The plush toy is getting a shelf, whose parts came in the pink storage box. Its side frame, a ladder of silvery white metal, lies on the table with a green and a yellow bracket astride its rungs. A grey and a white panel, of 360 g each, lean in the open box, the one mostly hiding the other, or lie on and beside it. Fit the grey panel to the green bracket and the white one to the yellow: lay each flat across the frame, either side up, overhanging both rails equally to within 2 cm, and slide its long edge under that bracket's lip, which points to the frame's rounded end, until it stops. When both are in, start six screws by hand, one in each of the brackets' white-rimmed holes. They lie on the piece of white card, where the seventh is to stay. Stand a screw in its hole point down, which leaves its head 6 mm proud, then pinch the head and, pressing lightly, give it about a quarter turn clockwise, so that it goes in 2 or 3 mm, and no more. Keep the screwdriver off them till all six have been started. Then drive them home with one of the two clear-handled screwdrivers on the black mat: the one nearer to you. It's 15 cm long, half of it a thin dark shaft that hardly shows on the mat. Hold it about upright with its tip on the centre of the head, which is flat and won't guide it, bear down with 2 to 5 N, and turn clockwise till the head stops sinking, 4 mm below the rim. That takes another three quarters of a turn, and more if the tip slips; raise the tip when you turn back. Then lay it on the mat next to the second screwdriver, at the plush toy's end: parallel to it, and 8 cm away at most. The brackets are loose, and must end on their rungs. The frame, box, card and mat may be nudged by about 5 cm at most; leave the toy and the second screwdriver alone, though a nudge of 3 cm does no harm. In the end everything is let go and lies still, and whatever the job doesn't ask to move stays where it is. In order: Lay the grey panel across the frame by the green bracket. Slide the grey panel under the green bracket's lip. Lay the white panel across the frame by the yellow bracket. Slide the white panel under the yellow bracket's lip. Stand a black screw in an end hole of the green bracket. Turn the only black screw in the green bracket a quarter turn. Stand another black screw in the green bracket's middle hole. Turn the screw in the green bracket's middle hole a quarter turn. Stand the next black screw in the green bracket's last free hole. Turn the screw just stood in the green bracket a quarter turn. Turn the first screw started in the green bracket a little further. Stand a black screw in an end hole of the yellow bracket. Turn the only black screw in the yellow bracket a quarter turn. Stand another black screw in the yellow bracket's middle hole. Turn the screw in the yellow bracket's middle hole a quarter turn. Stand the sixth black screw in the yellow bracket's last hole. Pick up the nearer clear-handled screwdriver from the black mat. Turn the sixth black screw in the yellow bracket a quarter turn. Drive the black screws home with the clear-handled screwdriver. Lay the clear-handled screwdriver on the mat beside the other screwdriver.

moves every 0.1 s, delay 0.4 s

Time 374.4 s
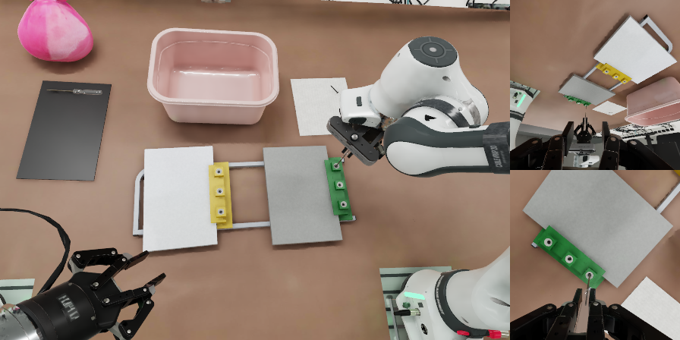C568 R578686337500600499435501576010e636546264 L476639262556567548435500576038e331557223

R502505494500546499490
R501504495500542499490
R501504495500528499490
R501504496500517499490
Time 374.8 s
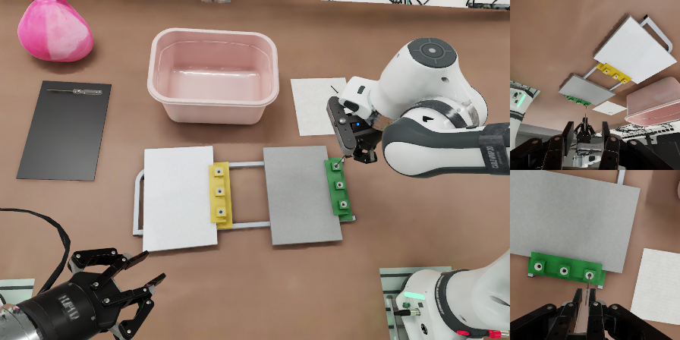C568 R579687336500600498488502599010e635546263 L476639262556567548435500576038e331557223

R501504496501508499490
R501504496501505499490
R501504496501504499490
R501504496501504499490
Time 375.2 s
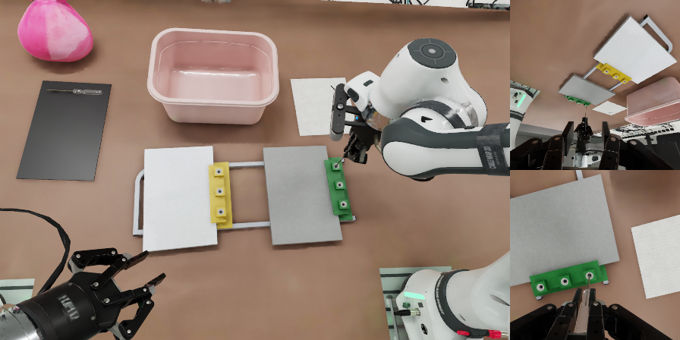C568 R579687336500600498518502598010e634546262 L476639262556567548435500576038e331557223

R501504496501503499490
R501504496
R501504496
R502504496
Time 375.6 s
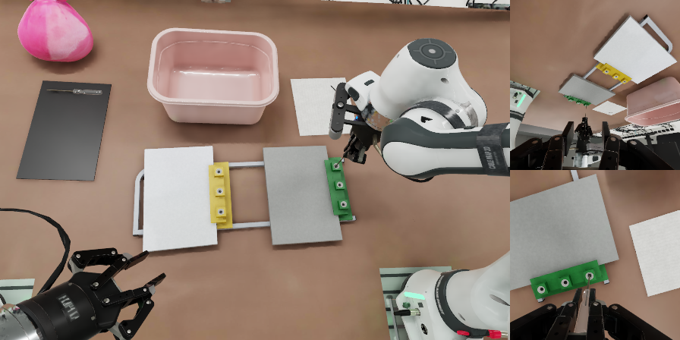C568 R579687336500600498521502598010e634546262 L476639262556567548435500576038e331557223

R502504496
R502504496
R502504496
R502504496500509499490
R501504496500515499490
R501504495500525499490
R501504495500533499490
R501504495500542499490
R501505495500548499490
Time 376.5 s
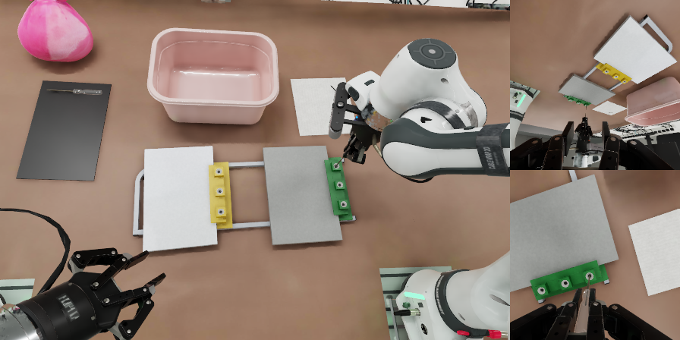C568 R578687336500600498524502597010e634546262 L476639262556567548435500576038e331557223

R501505495500551499490
R500505495500552499490
R500505495500553499490
R500505495500553499490
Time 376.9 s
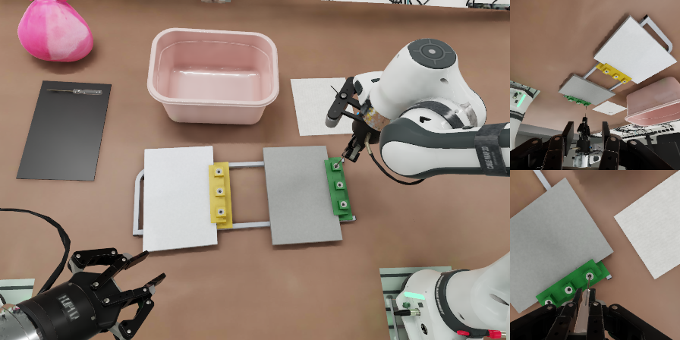C568 R578687335499600498560502580010e633546262 L476639262556567548435500576038e331557223

R500505495500553499490
R500505495500553499490
R500505496500548499490
R500504496500542499490
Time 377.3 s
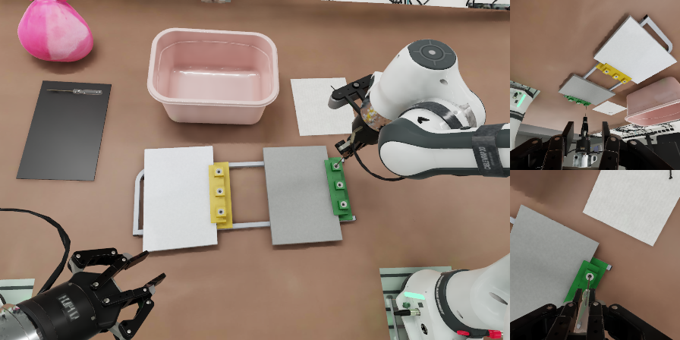C568 R578687335499600498589502545010e632545261 L476639262556567548435500576038e331557223

R501504496500528499490
R501504496500516499490
R501504496500508499490
R501504496500505499490
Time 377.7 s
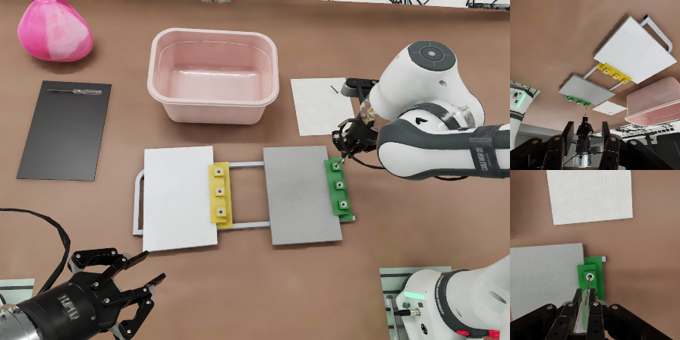C568 R578687335498600499599502490010e631545261 L476639262556567548435500576038e331557223

R501504496500504499490
R501504496500504499490
R501504496500504499490
R501504496500503499490
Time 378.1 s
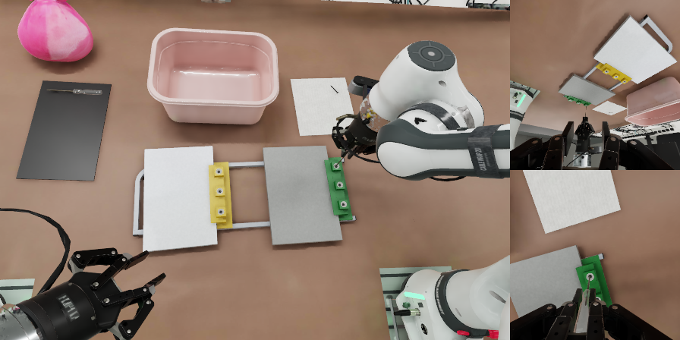C568 R578687335498600499598502480010e631545261 L476639262556567548435500576038e331557223

R501504496501503499490
R501504496501503499490
R501504496501503499490
R502504496500503499490
R502504496500503499490
R502504496500509499490
R501504497500515499490
R501504497500526498490
R501504497500533498490
R501505497500543498490
